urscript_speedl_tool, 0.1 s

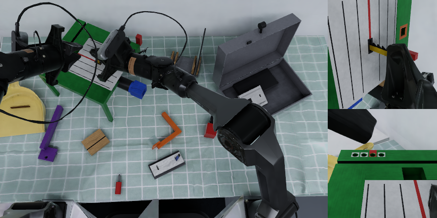R -177 639 425, -87 29 41, 43 0 90, 0. L -207 567 383, 42 64 65, 29 -77 57, 20. Camera 847, 3 93 37, 100 -3 0

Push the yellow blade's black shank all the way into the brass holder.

speedl(in_tool([-0.006, 0.003, 0.004, 0.00, 0.00, 0.00]), a=5) # right
rq_move(255) # right
speedl(in_tool([0.000, 0.000, 0.000, 0.00, 0.00, 0.00]), a=5) # left
rq_move(204) # left
